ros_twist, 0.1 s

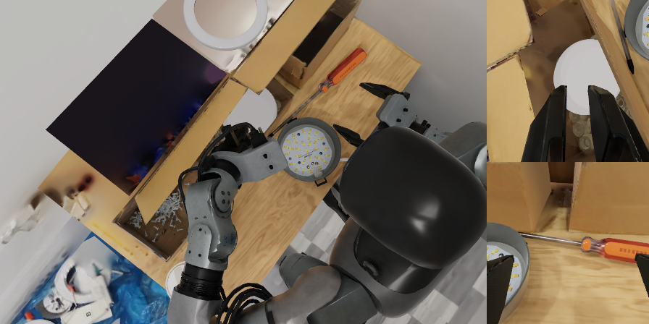R 161 -142 65, 93 16 -34, 16 -99 -2, 82. L 255 25 127, 24 -73 -64, -79 24 -57, 14. Camera 133 164 1010, 11 -11 -99, -73 -69 0

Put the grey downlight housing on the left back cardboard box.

right_twist: {linear: {x: 0.000, y: 0.000, z: 0.000}, angular: {x: 0.00, y: 0.00, z: 0.00}}
right_gripper: {position: 0.082}
left_twist: {linear: {x: -0.137, y: -0.032, z: -0.062}, angular: {x: 0.00, y: 0.65, z: -0.28}}
left_gripper: {position: 0.024}
